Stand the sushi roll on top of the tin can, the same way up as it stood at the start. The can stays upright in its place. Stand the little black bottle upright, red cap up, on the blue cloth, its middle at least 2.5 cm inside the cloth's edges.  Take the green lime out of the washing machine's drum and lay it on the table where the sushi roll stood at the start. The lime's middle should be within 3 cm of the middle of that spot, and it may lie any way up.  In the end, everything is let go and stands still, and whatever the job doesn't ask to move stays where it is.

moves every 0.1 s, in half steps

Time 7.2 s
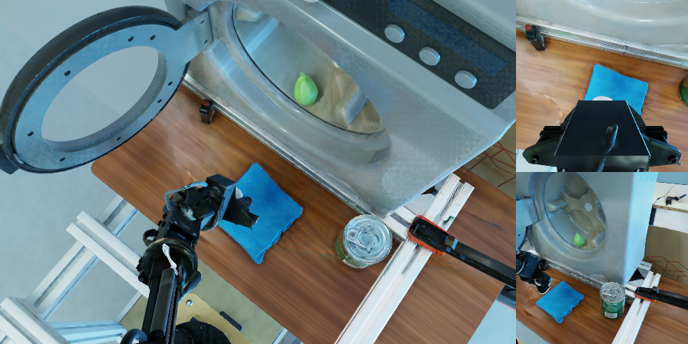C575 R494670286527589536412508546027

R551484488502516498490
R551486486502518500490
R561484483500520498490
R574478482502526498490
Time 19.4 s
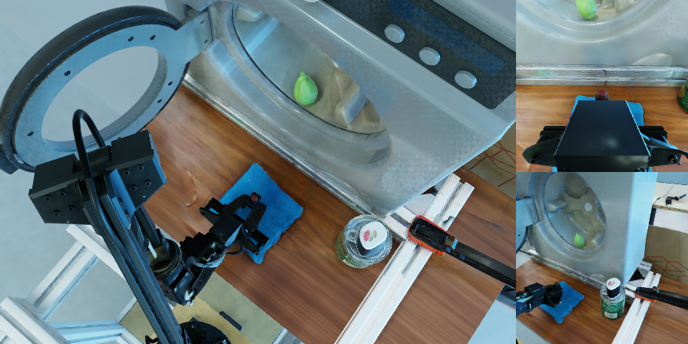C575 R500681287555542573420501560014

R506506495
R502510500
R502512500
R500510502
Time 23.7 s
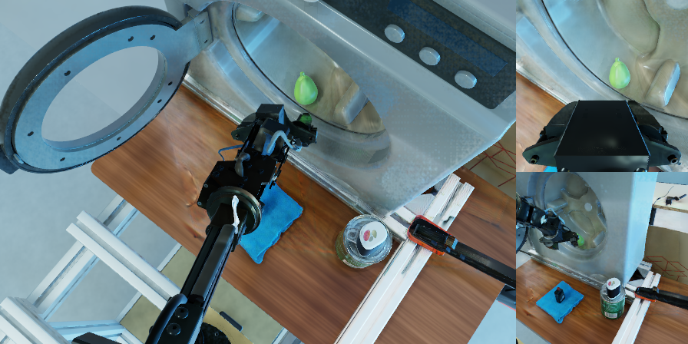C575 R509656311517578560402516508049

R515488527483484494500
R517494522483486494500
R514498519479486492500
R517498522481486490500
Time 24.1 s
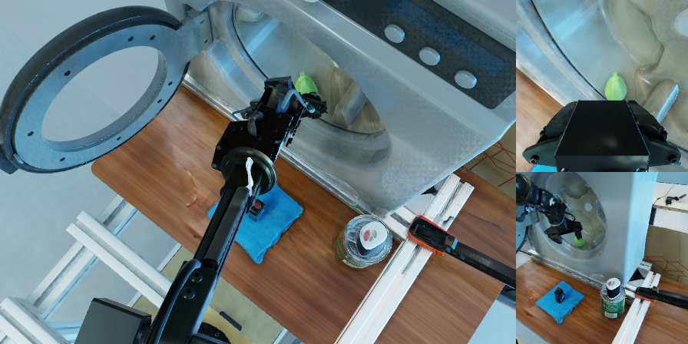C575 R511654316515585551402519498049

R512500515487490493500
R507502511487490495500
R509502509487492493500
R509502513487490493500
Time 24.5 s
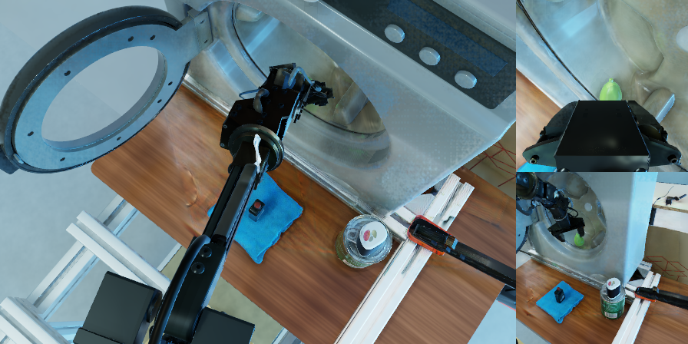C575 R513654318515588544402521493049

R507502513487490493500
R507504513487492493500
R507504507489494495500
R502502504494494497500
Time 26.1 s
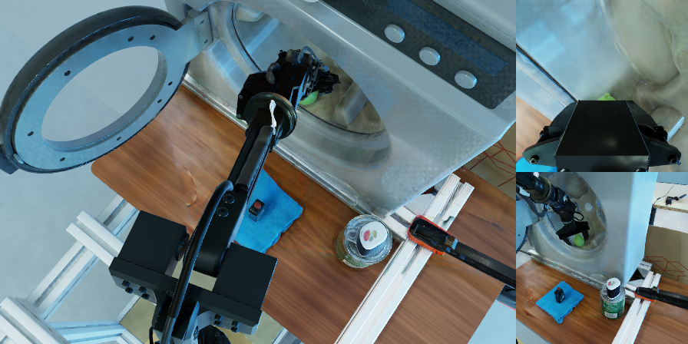C575 R516662324516592536403522487044

R509510509
R509506505
R506504501500498498476
R506500501502498498476
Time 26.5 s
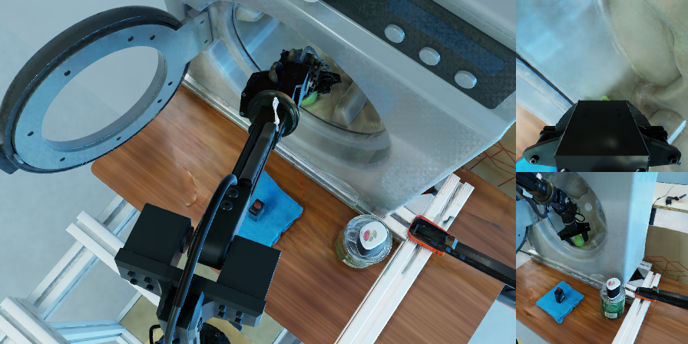C575 R517663324516592536403522487032

R504500502502498500486
R504498502502498500490
R504500502500500500491
R502500502500500500491
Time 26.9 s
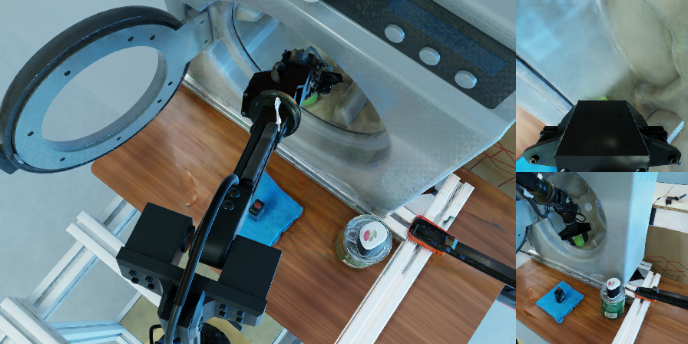C575 R518663324516592536404522486030

hold
hold
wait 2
R489472487500498500490
R479444474502496500490
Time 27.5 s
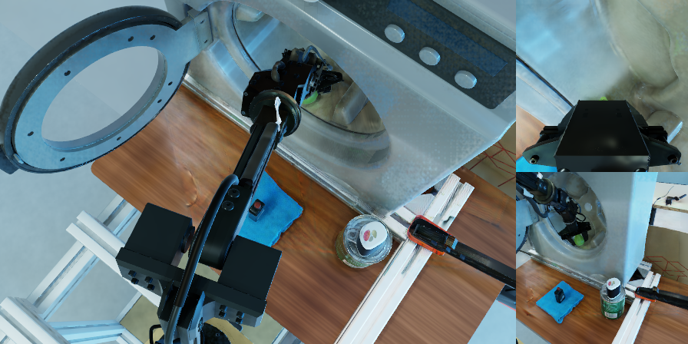C575 R517661324516591537404523486030

R460456462502484498490
R443482454502474498490
R441502456498474498490
R440508462500472498490
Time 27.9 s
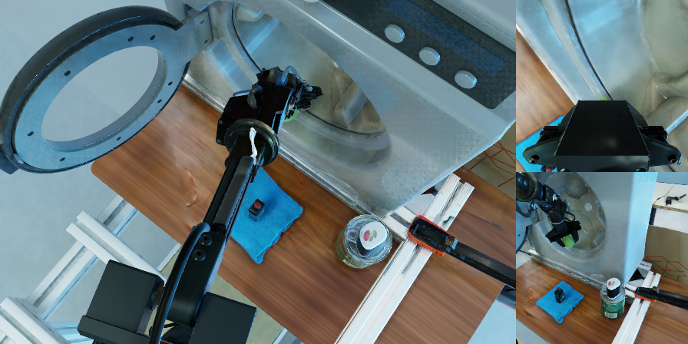C575 R509658316511592538407523472030

R438512463502468498490
R450512469500476498490
R451514471498474498490
R442520470498466498490
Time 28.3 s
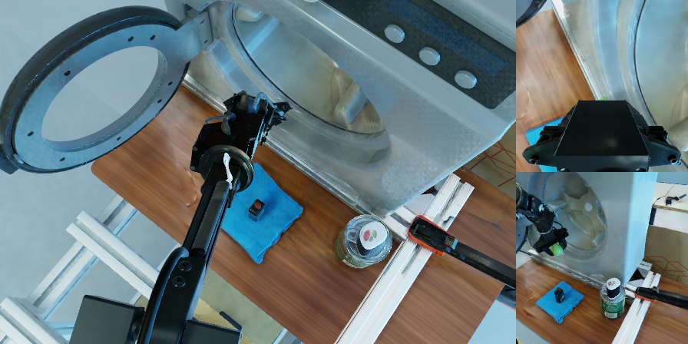C575 R499662310505592539415524454030

R457514477498476500490
R455516479496476500490
R443522476498468498490
R456518481498476500490
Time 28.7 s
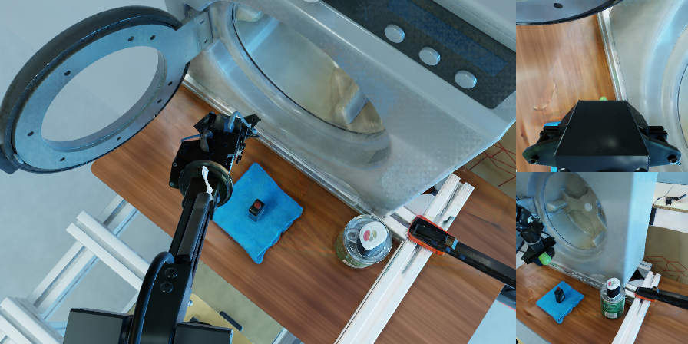C575 R490666306498593537425523438030

R455522479496476500490
R449530475498470498490
R457528477496476500490
R453528475496474500490
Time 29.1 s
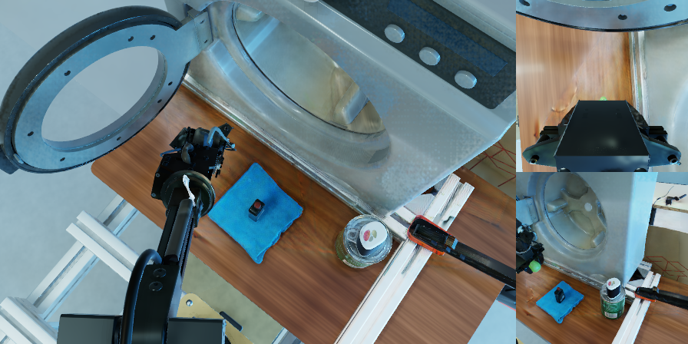C575 R482670303492593537436524426030

R447536472494468499490
R455532473494476499490
R453528479494474497490
R445530480494466497490
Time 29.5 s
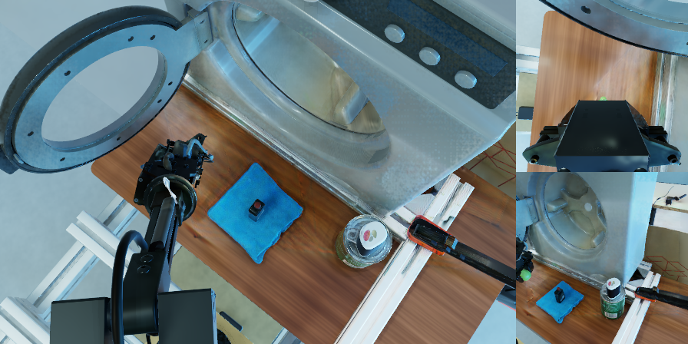C575 R473675300486594532452522415030

R432532481492458497490
R434528487492462499490
R455516493496476500490
R465518496496482500490
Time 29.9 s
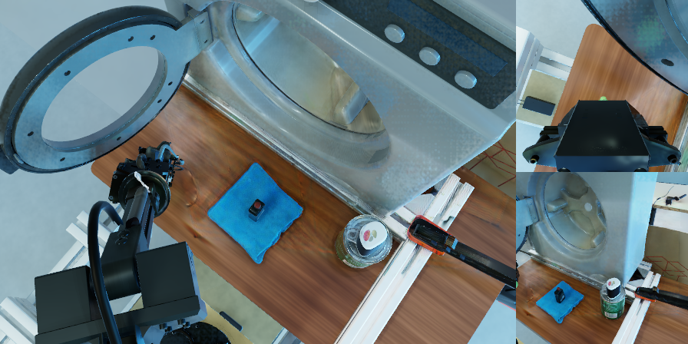C575 R462680297481595524471518406030

R468522498496482500490
R468524500496484502490
R474518499498488502490
R484512500500492500490
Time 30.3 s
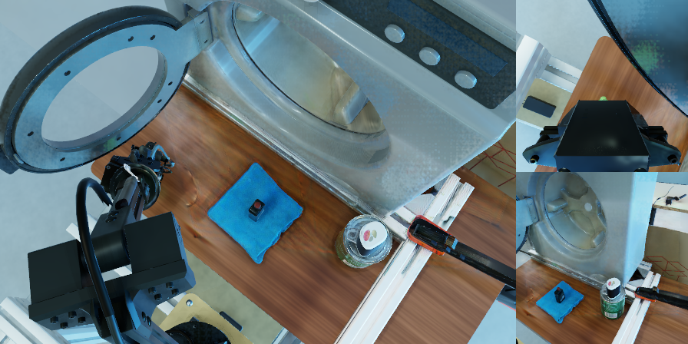C575 R457684297478595521479516404030

R492512497
R496514498
R498516498
R498516496
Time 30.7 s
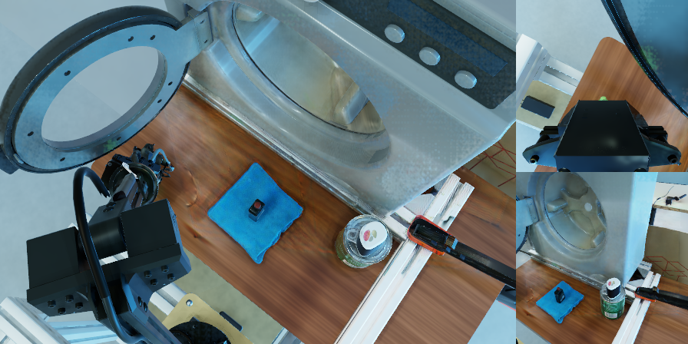C575 R457687298477595521481517403030

R498516498
R498516498
R498510496
R498504498
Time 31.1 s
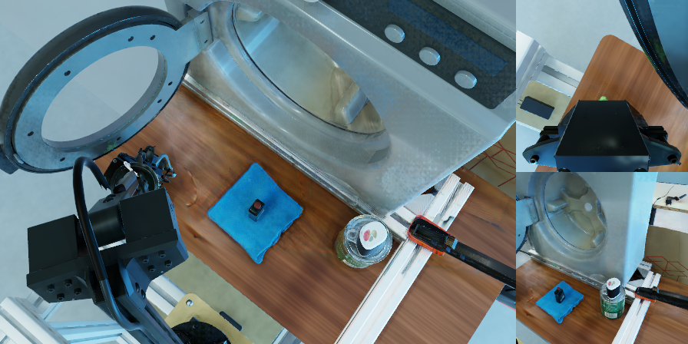C575 R457689298477595521481517403030

hold
hold
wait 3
R498500498498500500520
R500500498498500500520
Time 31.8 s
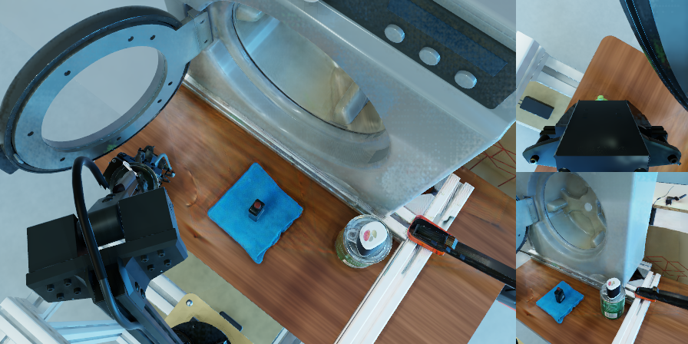C575 R456689298477595521482517403041

R500500498500500500514
hold
hold
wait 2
R506474495
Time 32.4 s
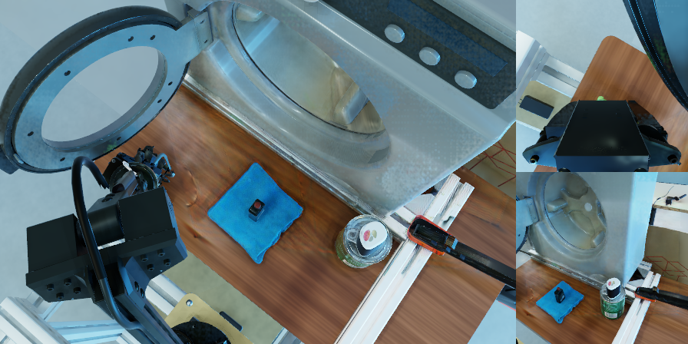C575 R457689298478595521482517403049

R513450491
R527432493
R541430491502502502500
R540436502
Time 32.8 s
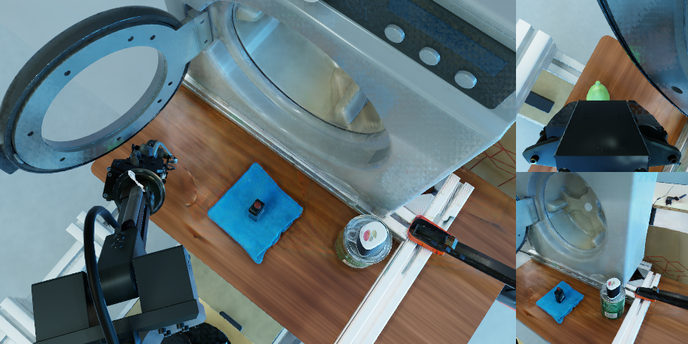C575 R461677296477595521484517403049

R531438511
R521448512
R515456512
R511474509
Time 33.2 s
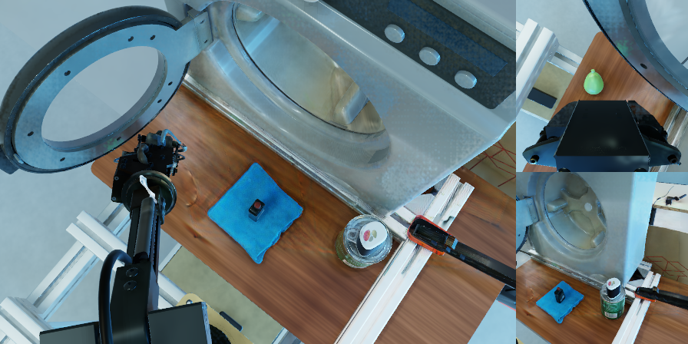C575 R464670297477595520483517403049

R507488505
R504494502
R504494500
R504494500
R504496500
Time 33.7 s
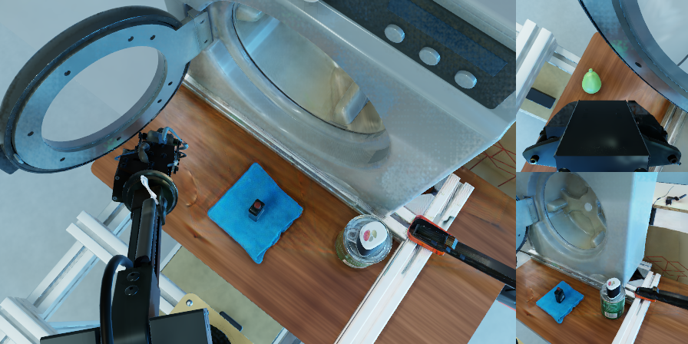C575 R465669297477595521482517403049

hold
hold
hold
hold
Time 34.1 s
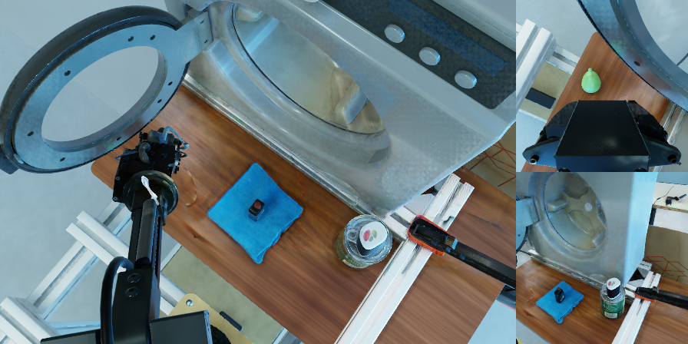C575 R465669297477595521482517403049

hold
hold
hold
hold
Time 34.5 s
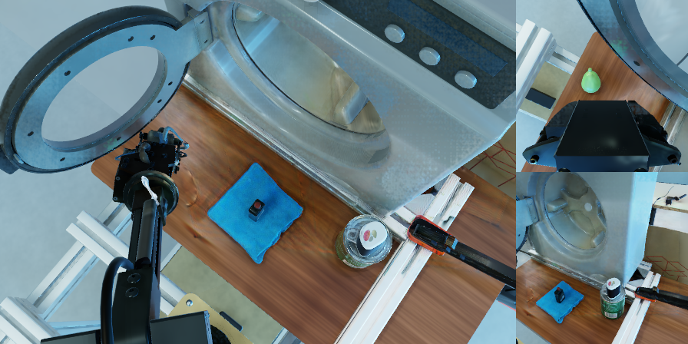C575 R465669297477595521482517403049

hold
hold
hold
hold
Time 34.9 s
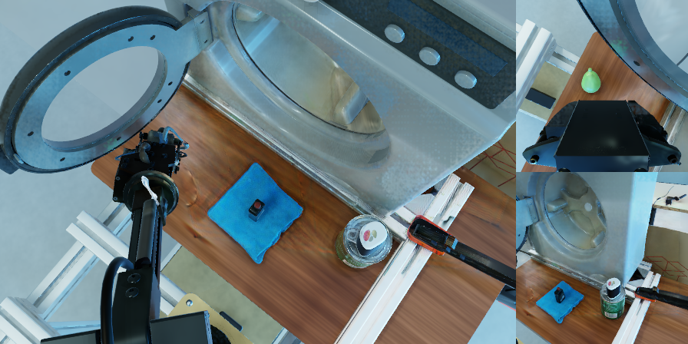C575 R465669297477595521482517403049

done
